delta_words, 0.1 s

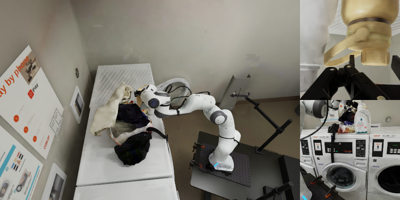R -77 889 965, -30 46 84, -94 1 -34, 60. Camera 1170, 0 72 69, 100 0 0

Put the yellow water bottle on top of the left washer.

R left 4 down 7 away 7 tipaway 1 ccw 1 tipleft 2 open 1
